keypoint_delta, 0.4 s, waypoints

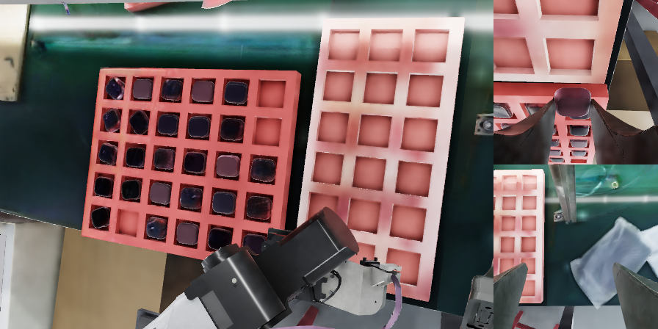R 76 416 -60, 12 57 81, 99 1 -15, 87. L -214 658 -88, 3 100 2, -12 3 -99, 35. Camera 723, -40 92 6, 92 40 0

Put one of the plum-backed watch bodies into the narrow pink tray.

R500500500 L521500499513500519510498497
